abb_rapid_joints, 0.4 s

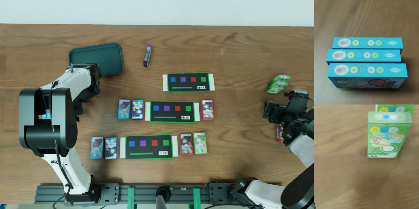R joints -40 87 31 14 -24 -22, 319 -437 85, 78 -14 -61, -16 -99 3, 81. L joints 0 119 73 -65 -52 -113, 299 391 78, -21 80 -56, 97 25 -1, 89. Camera 65 32 799, 33 -1 -94, 0 -100 1
T_ROB_R: MoveAbsJ [-40.4,86.6,31.0,14.3,-24.1,-21.5], vmax, fine, tool0;
T_ROB_R: g_MoveTo 81.5;
T_ROB_L: MoveAbsJ [-0.2,118.8,72.9,-64.6,-52.1,-113.0], vmax, fine, tool0;
T_ROB_L: g_MoveTo 89.2;

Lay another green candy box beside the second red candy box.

T_ROB_R: MoveAbsJ [-44.9,92.8,28.8,27.8,-32.1,-20.9], vmax, fine, tool0;
T_ROB_R: g_MoveTo 81.9;
T_ROB_L: g_MoveTo 90.4;
